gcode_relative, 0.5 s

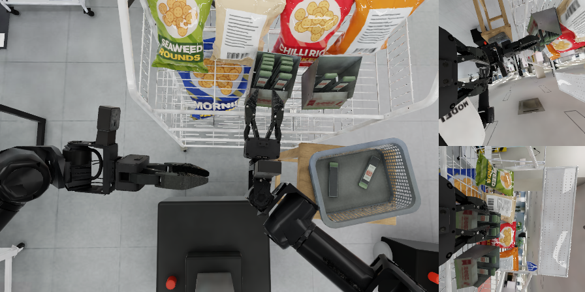R 495 -130 104, 99 -11 -1, -11 -99 3, 35. L 293 22 194, -9 -100 1, -28 4 96, 43. Camera 300 6 697, 11 -3 -99, -2 -100 3

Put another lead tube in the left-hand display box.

T1 G91 G1 X-62.4 Y-65.4 Z-32.2 A-21.4 B4.5 C23.9 S34.8
T2 G91 G1 X0.0 Y0.0 Z0.0 A0.0 B0.0 C0.0 S43.5
